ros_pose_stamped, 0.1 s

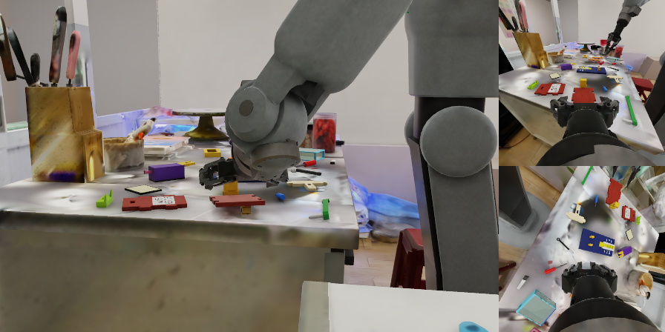R 386 -127 114, 30 24 -92, 83 40 38, 24. L 413 311 53, 30 -83 -47, -94 -34 1, 101. Camera 256 1110 236, 17 -97 -18, -99 -17 0
right_pose: {position: {x: 0.3863, y: -0.1275, z: 0.1138}, orientation: {x: 0.513, y: 0.835, z: 0.186, w: 0.067}}
right_gripper: {position: 0.0245}
left_pose: {position: {x: 0.4131, y: 0.3112, z: 0.0533}, orientation: {x: 0.703, y: -0.489, z: 0.421, w: 0.299}}
left_gripper: {position: 0.1005}

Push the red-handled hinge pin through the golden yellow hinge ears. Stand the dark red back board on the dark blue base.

right_pose: {position: {x: 0.3668, y: -0.1498, z: 0.1119}, orientation: {x: 0.578, y: 0.789, z: 0.201, w: 0.053}}
right_gripper: {position: 0.0244}
left_pose: {position: {x: 0.4133, y: 0.3111, z: 0.0533}, orientation: {x: 0.703, y: -0.489, z: 0.422, w: 0.298}}
left_gripper: {position: 0.1017}
